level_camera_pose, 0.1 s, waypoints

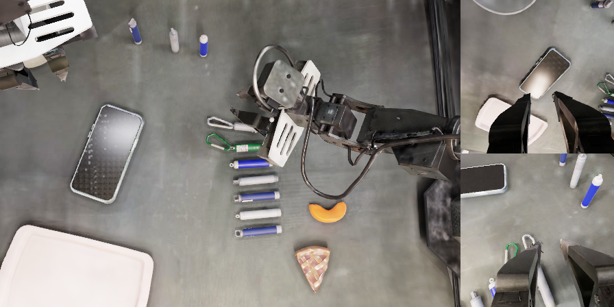R 63 638 181, -72 62 31, 39 0 92, 19. L -182 500 170, -2 100 0, 93 2 37, 25. Camera 701, 7 98 16, 100 -7 0
R516660295428562531539500592019 L454625293498600500593502537025

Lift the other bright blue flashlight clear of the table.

R516661300428562531539500592019 L454625292498600500593502537026
